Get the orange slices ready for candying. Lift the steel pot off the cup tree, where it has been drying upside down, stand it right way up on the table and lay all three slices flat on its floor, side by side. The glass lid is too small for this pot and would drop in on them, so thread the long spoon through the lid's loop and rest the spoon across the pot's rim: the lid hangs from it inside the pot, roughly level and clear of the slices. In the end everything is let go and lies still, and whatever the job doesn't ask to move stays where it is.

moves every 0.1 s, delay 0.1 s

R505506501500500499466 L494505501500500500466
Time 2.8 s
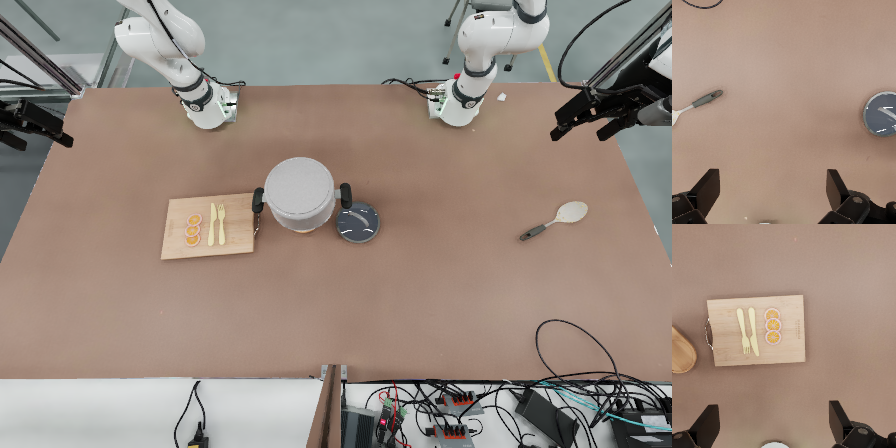C571 R356613327500600507400500494090e361566439 L612613326497600499400497500089e624565443

R511513502500500499466 L487511503500500501466
R524528505498501493466 L472524505499499505467
R537541507497503486482 L458534508497497509484
R547550512494505475500 L443545513494495521500
R550553518493508466500 L435551519492493530500
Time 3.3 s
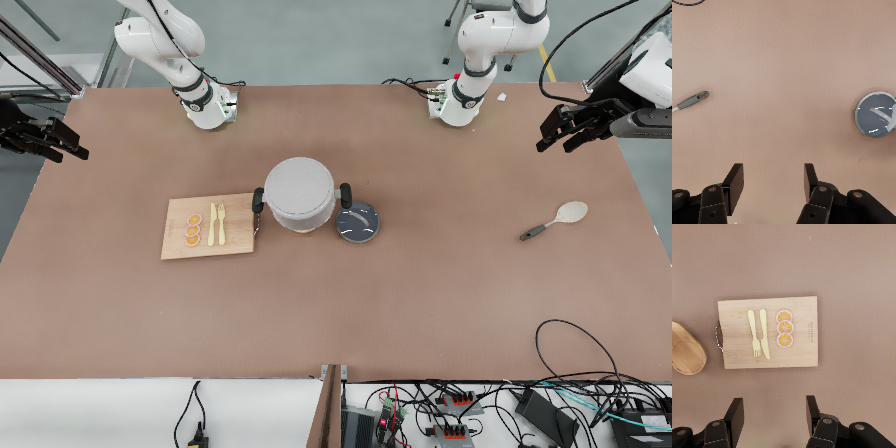C571 R362622326508599507401508494055e361566440 L603620325491600499400491500055e624565445

R548552522492509459500 L435553525491490537500
R545551524491509456500 L439553529491490541500
R544550523491509455500 L443551529491491541500
R545550521491509455500 L445549528491491541500
R548550519492508455500 L447546525492492539500
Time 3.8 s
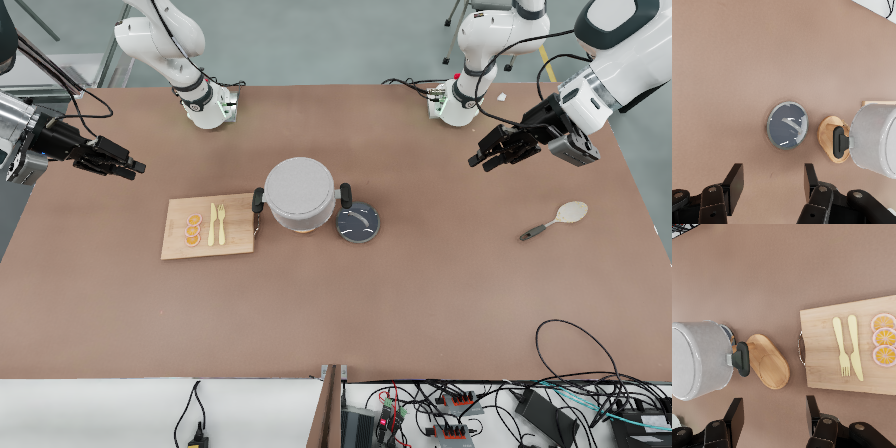C571 R381643329559581496419559502055e359565448 L576641330445583488417444493055e625565455

R549549516492508455500 L449543522493493537500
R548549512493508456500 L451541519494494536500
R547552507494507456500 L451539515495495535500
R546554504495505455500 L449543509496495536500
R545556499495505455500 L446547505496496538500
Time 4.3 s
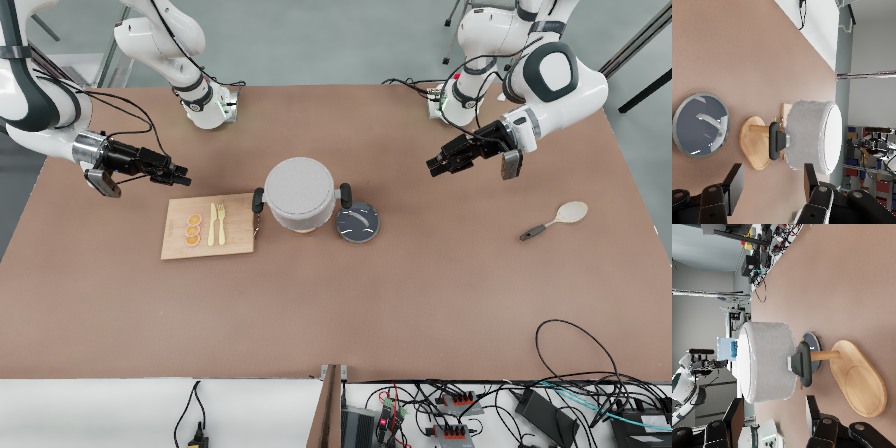C571 R400661336593532484468595500055e357567439 L555657338413544478456410492055e627566451

R546562494496504460500 L443552501496497539500
R547568492497503465500 L442558497496498540500
R545562490497502477500 L442562492497498534500
R541552487497501486500 L442566488497498528500
R530533486497500493500 L447560484497498517500
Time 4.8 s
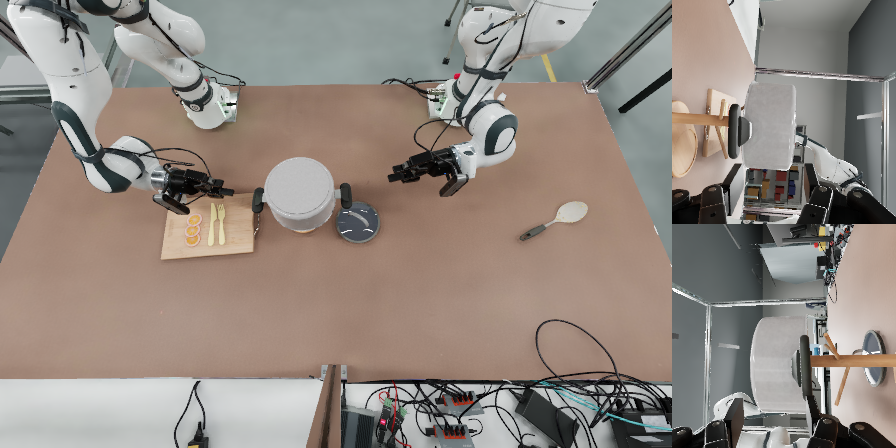C571 R418683339597487479513599498055e361582402 L534675344403496475506400494055e616572420

R520514485497500497500 L452549483497499510500
R510500487497501498500 L464532484498499505500
R504493490497501499500 L475515485498499502500
R501492493 L486502488497499501500
R501494495 L494496492497498501500
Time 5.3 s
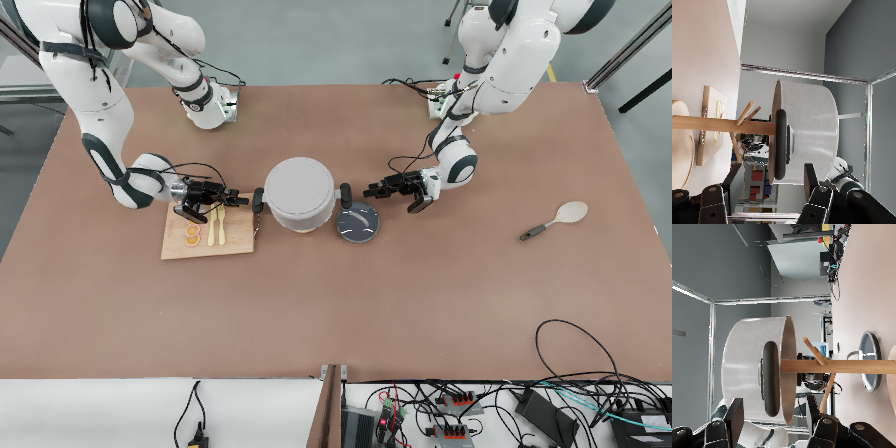C571 R424691336597483480517599497055e364592392 L519693341404485475517402494055e604590396

R501494496 L497495494498498501500
R501494497 L498497496
R501495497 L498497496
R501495498 L498497496
R501496499 L498497498
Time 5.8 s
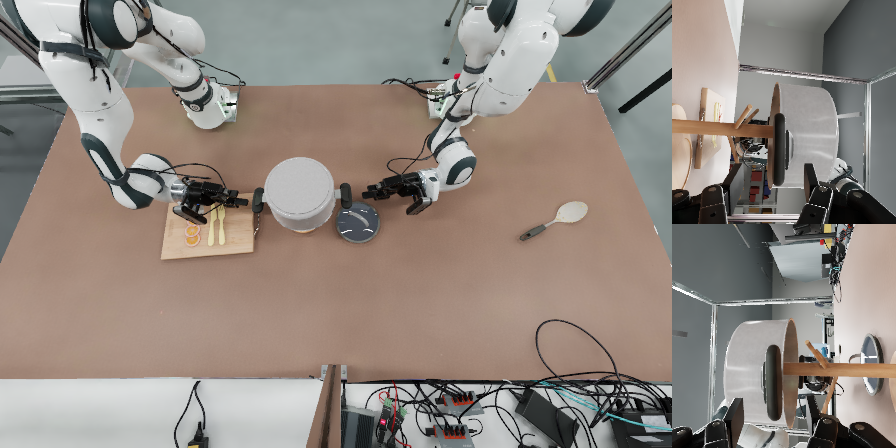C571 R424690335596483480517598497055e364592392 L518692340404485475517402494055e604590396

R502497500 L498497499
R502498501 L498498500
R501498501
hold
hold
